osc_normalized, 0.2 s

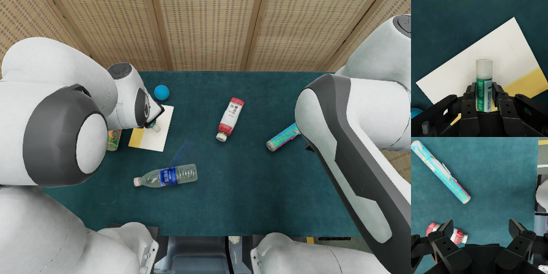R 327 -257 319, -1 2 -100, -100 4 1, 85. L 452 252 44, 0 -1 -100, -79 61 -1, 24. Camera 83 -9 856, 37 4 -93, 7 -100 -1

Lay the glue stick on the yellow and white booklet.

[0.000, 0.000, 0.000, 0.000, 0.000, 0.000, -1.00, 0.001, 0.000, -0.037, 0.000, 0.000, 0.000, 1.00]
